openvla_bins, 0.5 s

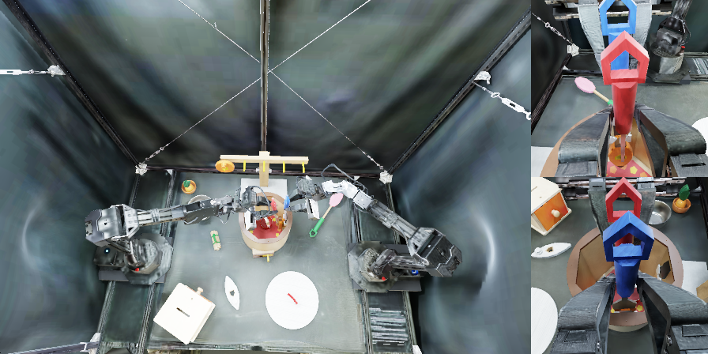R 76 103 1016, -85 32 41, -11 -88 45, 17. L 32 114 1029, 96 7 29, 7 89 -44, 16. Camera 1252, 1 -44 -90

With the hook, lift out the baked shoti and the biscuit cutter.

133 129 137 128 131 135 0 129 129 126 128 129 129 0
